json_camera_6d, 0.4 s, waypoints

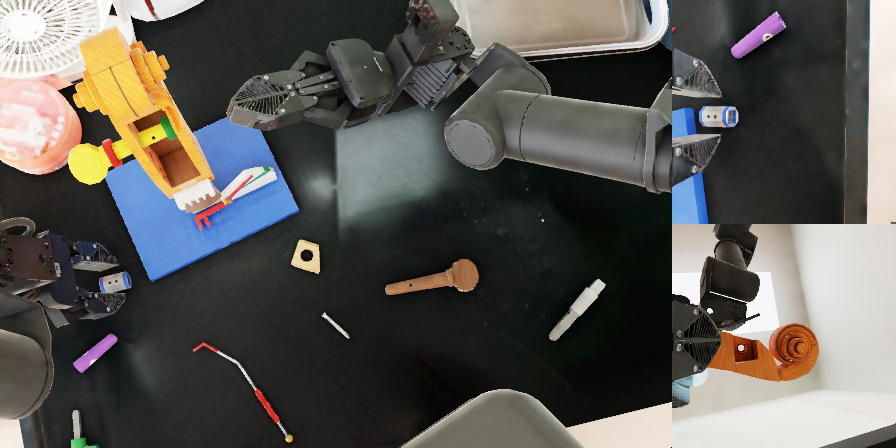R -95 -119 741, -84 28 -47, -43 -86 26, 1. L -271 69 896, 26 11 96, -26 -95 18, 36. Camera 928, 0 -18 -98
{"right": {"position": [-0.095, -0.119, 0.741], "rotation": [0.331, -0.425, -0.842, -0.433, -0.862, 0.265], "gripper": 0.001}, "left": {"position": [-0.271, 0.069, 0.896], "rotation": [-0.930, 0.299, 0.214, -0.262, -0.948, 0.181], "gripper": 0.036}}

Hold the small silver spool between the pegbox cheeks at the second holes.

{"right": {"position": [-0.095, -0.119, 0.741], "rotation": [0.332, -0.424, -0.842, -0.432, -0.862, 0.264], "gripper": 0.002}, "left": {"position": [-0.266, 0.070, 0.910], "rotation": [-0.931, 0.296, 0.214, -0.260, -0.948, 0.181], "gripper": 0.036}}
